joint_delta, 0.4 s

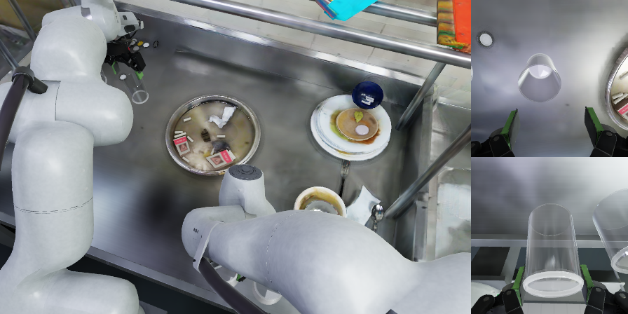R joints 78 14 -23 -136 33 133 28, 209 91 71, -36 2 -93, 3 -100 -3, 68. L joints 14 43 16 -74 -18 117 35, 688 609 169, 7 -5 -100, -2 -100 5, 83. Camera 1 -10 974, 51 18 -84, 33 -94 0

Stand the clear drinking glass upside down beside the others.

R490533503522508498510460 L496516509517513527489499
